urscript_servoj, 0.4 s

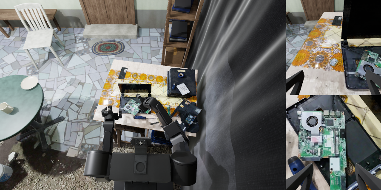R joints -36 7 35 -82 -32 21 78, 494 19 81, 30 43 -85, 83 -55 1, 66. L joints -1 -6 2 113 5 0 -43, 447 237 112, 93 2 -37, 1 -100 -3, 99. Camera -105 -28 1265, 51 3 -86, 4 -100 -2
servoj([-0.6300, 0.1190, 0.6085, -1.4266, -0.5608, 0.3599, 1.3557]) # right
rq_move(87) # right
servoj([-0.0165, -0.1033, 0.0332, 1.9638, 0.0803, 0.0034, -0.7576]) # left
rq_move(2) # left

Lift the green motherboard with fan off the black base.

servoj([-0.6320, 0.1280, 0.6122, -1.4117, -0.5661, 0.3511, 1.3550]) # right
rq_move(86) # right
